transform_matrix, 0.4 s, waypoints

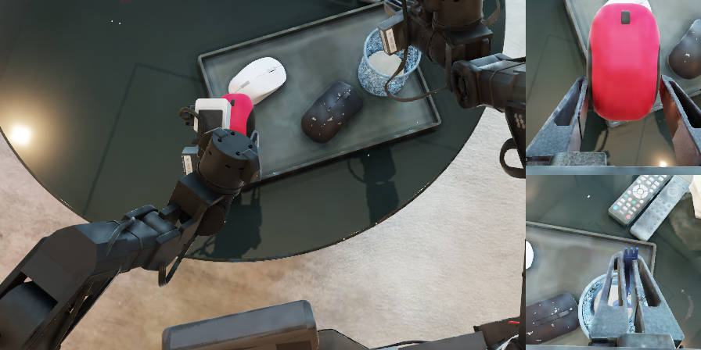R 518 -280 183, 75 20 -63, 27 -96 1, 6. L 376 -13 145, 66 -28 -69, -25 -96 16, 55. Camera 100 -3 1081, 22 -4 -97, -20 -98 0
right matrix: 0.601 0.267 0.753 0.518 0.178 -0.964 0.199 -0.280 0.779 0.015 -0.627 0.183; gripper: 0.006
left matrix: 0.707 -0.246 0.663 0.376 -0.065 -0.956 -0.285 -0.013 0.704 0.158 -0.693 0.145; gripper: 0.055

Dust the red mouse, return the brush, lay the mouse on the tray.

right matrix: 0.608 0.273 0.745 0.516 0.175 -0.962 0.209 -0.276 0.774 0.003 -0.633 0.146; gripper: 0.000
left matrix: 0.767 -0.009 0.641 0.379 0.027 -0.999 -0.047 -0.050 0.640 0.053 -0.766 0.110; gripper: 0.014
